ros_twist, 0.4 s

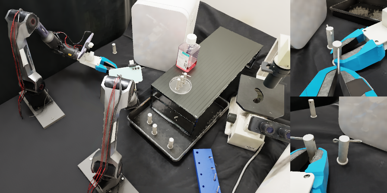R 419 105 18, 58 72 -38, 77 -63 -1, 18. L 380 151 55, 55 -72 -42, -80 -60 -1, 2. Camera -108 -562 904, 44 44 -79, 71 -71 0

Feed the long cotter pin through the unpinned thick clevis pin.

right_twist: {linear: {x: 0.000, y: 0.000, z: 0.000}, angular: {x: 0.00, y: 0.00, z: 0.00}}
right_gripper: {position: 0.000}
left_twist: {linear: {x: 0.003, y: 0.001, z: -0.003}, angular: {x: 0.00, y: 0.00, z: 0.00}}
left_gripper: {position: 0.000}
